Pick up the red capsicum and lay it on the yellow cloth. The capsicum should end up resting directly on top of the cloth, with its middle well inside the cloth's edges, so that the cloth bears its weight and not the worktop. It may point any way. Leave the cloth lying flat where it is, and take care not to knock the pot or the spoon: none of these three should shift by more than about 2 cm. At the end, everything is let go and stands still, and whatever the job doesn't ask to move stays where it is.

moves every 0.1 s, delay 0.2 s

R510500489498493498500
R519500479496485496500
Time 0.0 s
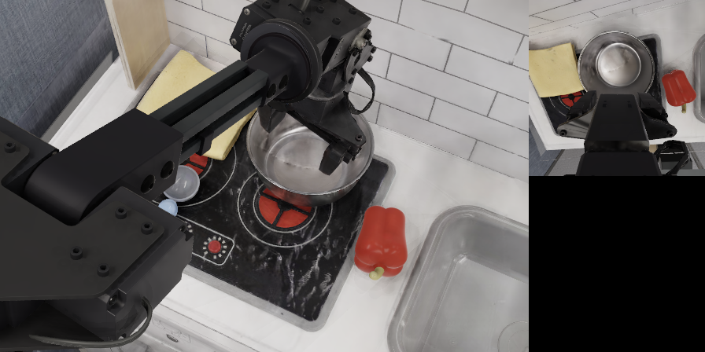C559 R505632335492599511422487561057

R526505473495486496500
R526509472496489496500
R522510475496490497500
R515507483497494498500
R512507487498495498500
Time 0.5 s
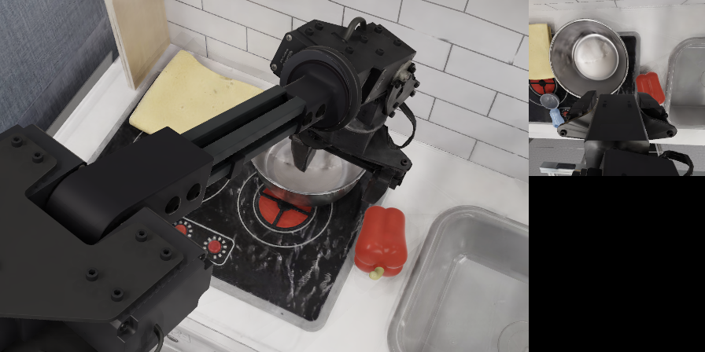C559 R514634326495600506411493545057

R511508488498493497500
R510507488498494498500
R508507490498495498500
R507506491498495498500
R506506493498495499500
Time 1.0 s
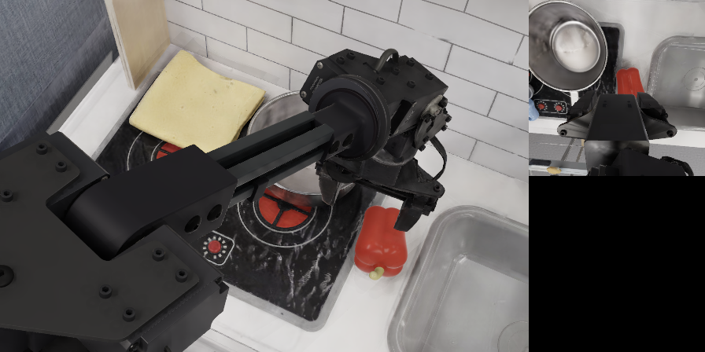C559 R520636321498600504407497538057

R506505494498496499500
R506505493499496499500
R506505493499496499500
R504503494498497499500
R503502497499498499500
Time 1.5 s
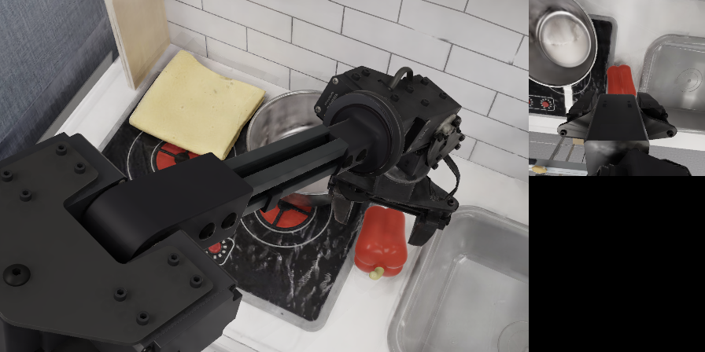C559 R522638318499600502406498533057

R501502499
R501502499
hold
hold
hold
hold
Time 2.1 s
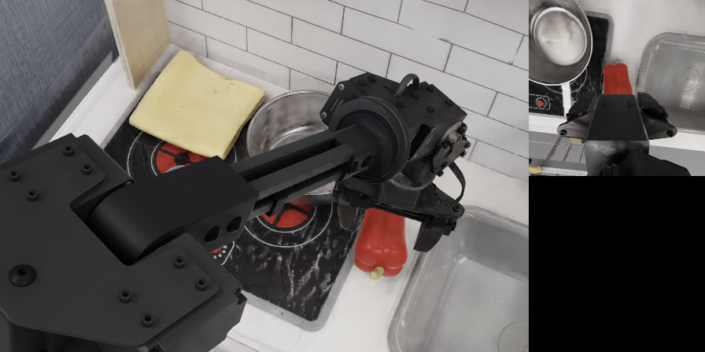C559 R523638317499600502405499532057

hold
hold
R499509500
R499516500
R498518500
R498515501
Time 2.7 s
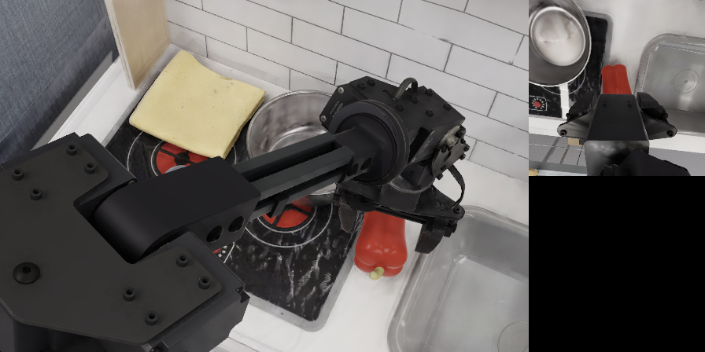C559 R523640317501600502405500531057

R498512501
R498510501
R498509501
R498508501
R498508501
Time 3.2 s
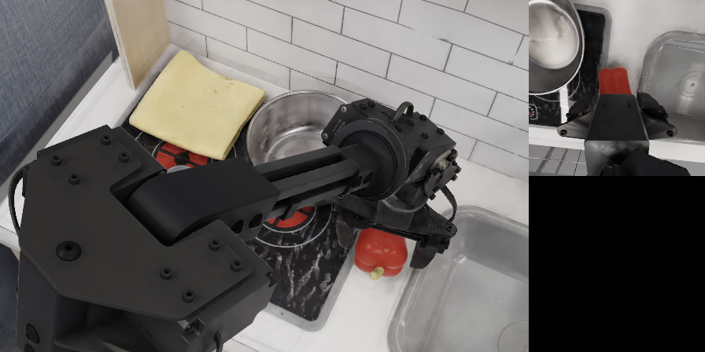C559 R524647317500600501405500532057

R498508501
R499504502
R498502501
R498500501
hold
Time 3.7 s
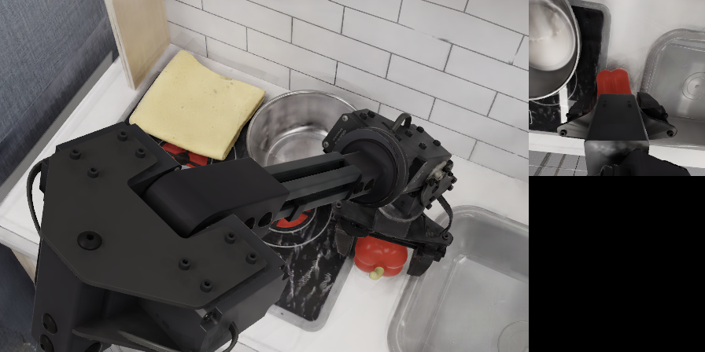C559 R524650317500600501405500532057

hold
R499499502
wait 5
R500501500500500500478
R500500501500499500478
R500500500500500500487
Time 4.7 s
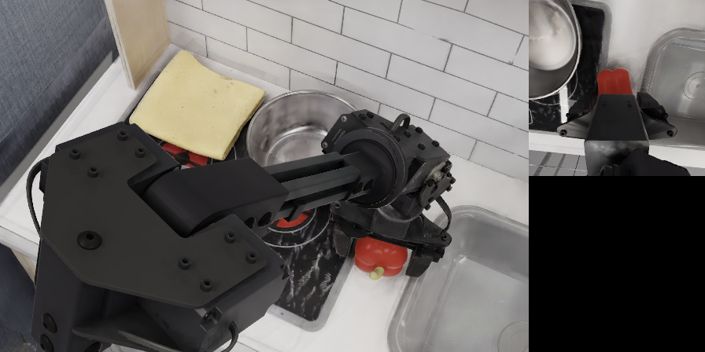C559 R523650316500600501405500532052

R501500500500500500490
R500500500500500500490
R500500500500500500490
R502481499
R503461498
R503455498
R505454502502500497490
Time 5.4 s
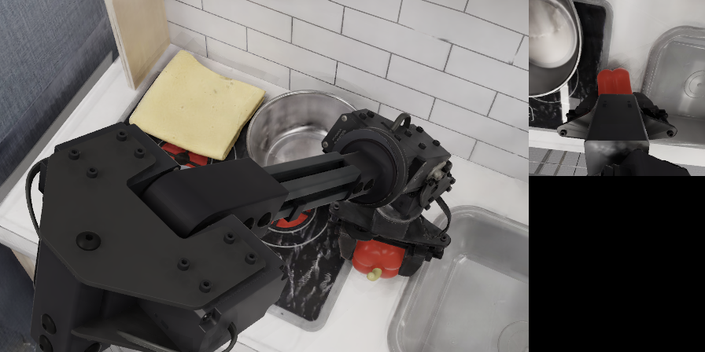C559 R523650316499600500405499531045

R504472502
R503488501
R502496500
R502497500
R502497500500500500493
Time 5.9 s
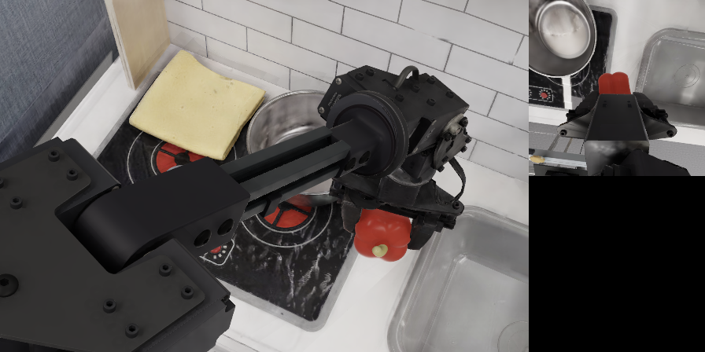C559 R522636316498600499405498530044

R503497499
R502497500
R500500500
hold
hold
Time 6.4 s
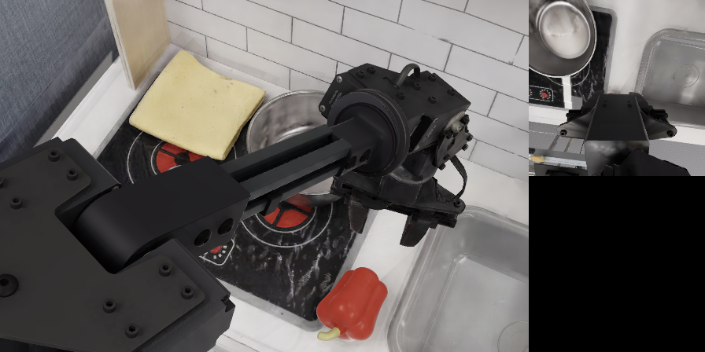C559 R522635316498600499405498530035

hold
R495502492500505500522
R489504483500511500522
R487504479500513499512
R487506477500512500500
R490504480500509500500
R494502488500506500500
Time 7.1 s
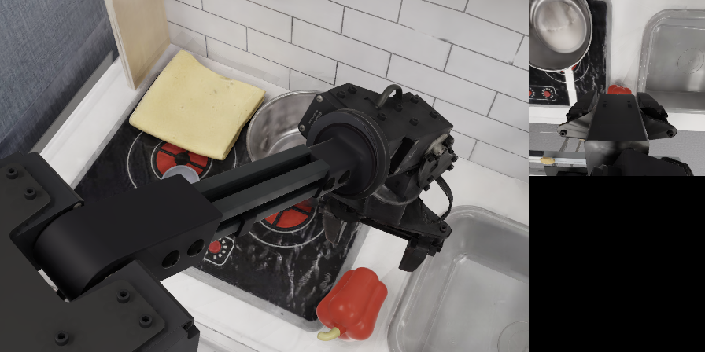C559 R519636311499600500409499542056

R496504491500505500500
R495507491500505500500
R494508490500505500500
R496506492500505500500
R496505493500505500500
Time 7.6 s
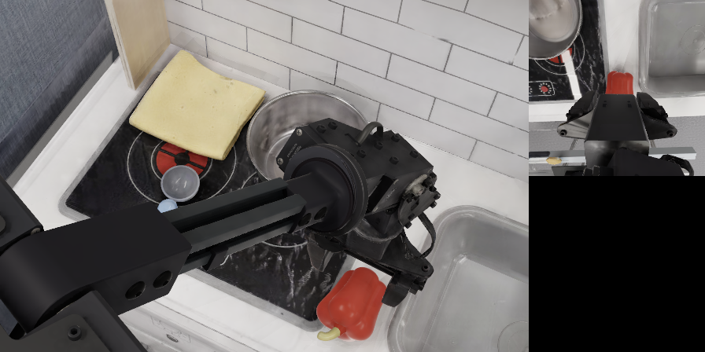C559 R516638306499600500413499550056

R497505492500504500500
R496505493500504500500
R497505494500504500500
R498503496
R499502497
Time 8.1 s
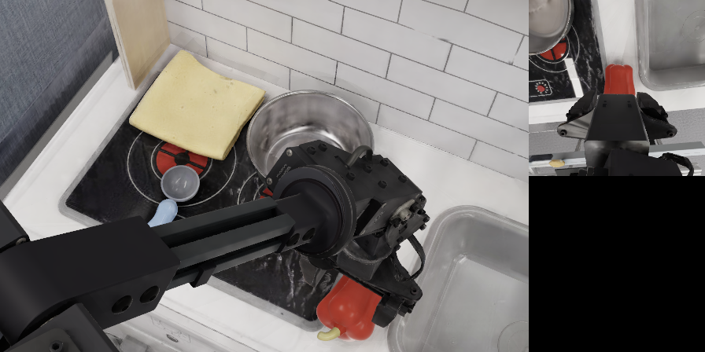C559 R514640303499600500417500555056

R499502498
R499502498
R499502498
R499501499
hold
hold
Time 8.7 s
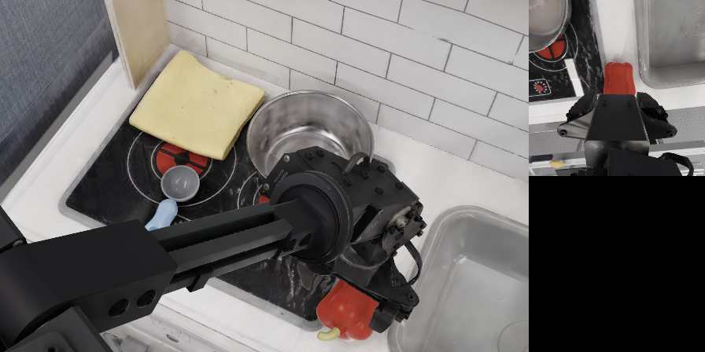C559 R514640302499600500417500556056

hold
R500508500
R500515499
R499517498
R499512498
R498511498
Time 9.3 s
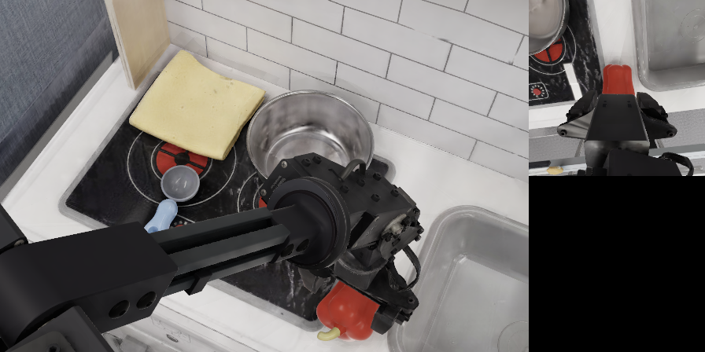C559 R515641302502600502418501557056

R499510499
R498511500
R498511500
R499511499
R498510499
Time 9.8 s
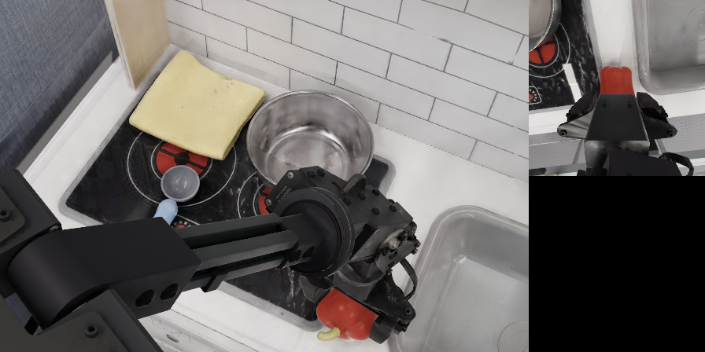C559 R515646302502600501418501557056

R498508500
R498505500
R499503500
R498503500
R498503500
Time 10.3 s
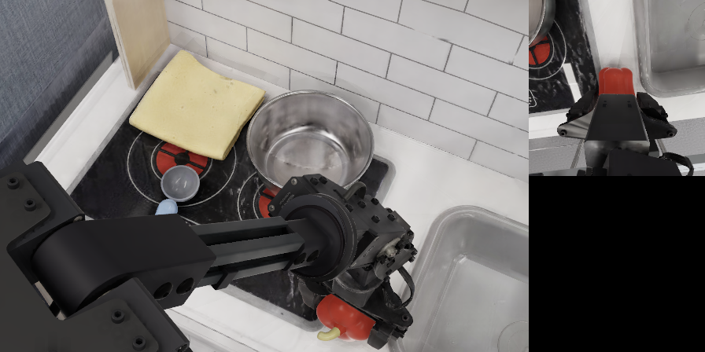C559 R515649302502600501418501557056

R499502500
hold
hold
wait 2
R500500500500500500481
R500500500500500500481
